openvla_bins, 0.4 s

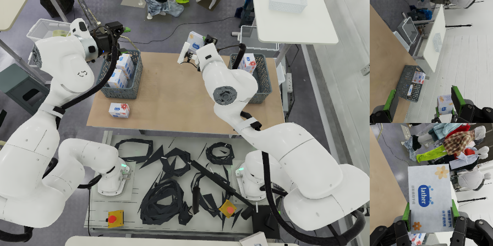R 74 -324 814, -14 -71 69, 32 -69 -64, 55. L -235 -342 802, 58 -44 69, 33 -64 -69, 81. Camera 1069, 0 -42 -91

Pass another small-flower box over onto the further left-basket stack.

63 110 66 164 149 73 47 154 125 80 152 146 79 254
